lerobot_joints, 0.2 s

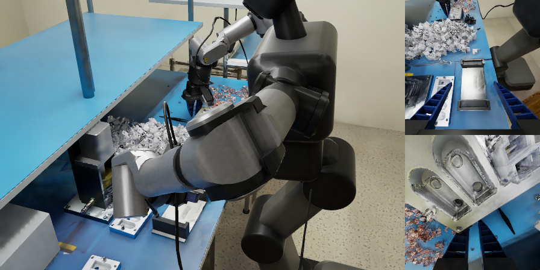R joints -59 -80 70 -101 105 -60 -8, 392 -352 13, 14 -2 -99, 66 75 7, 17. L joints -21 104 -47 -111 -29 -54 23, 238 240 111, -5 -74 -67, -100 7 0, 102. Camera -49 917 755, 26 -81 -54, -95 -30 0
{"right_j1.pos": -58.7, "right_j2.pos": -80.4, "right_j3.pos": 69.6, "right_j4.pos": -101.1, "right_j5.pos": 104.8, "right_j6.pos": -60.3, "right_j7.pos": -7.8, "right_grip.pos": 17, "left_j1.pos": -20.7, "left_j2.pos": 103.8, "left_j3.pos": -46.6, "left_j4.pos": -110.8, "left_j5.pos": -29.2, "left_j6.pos": -53.6, "left_j7.pos": 22.9, "left_grip.pos": 100}

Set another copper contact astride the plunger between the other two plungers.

{"right_j1.pos": -58.7, "right_j2.pos": -80.2, "right_j3.pos": 69.6, "right_j4.pos": -100.5, "right_j5.pos": 104.5, "right_j6.pos": -60.7, "right_j7.pos": -8.3, "right_grip.pos": 10, "left_j1.pos": -20.7, "left_j2.pos": 103.8, "left_j3.pos": -46.6, "left_j4.pos": -110.8, "left_j5.pos": -29.2, "left_j6.pos": -53.6, "left_j7.pos": 22.9, "left_grip.pos": 100}
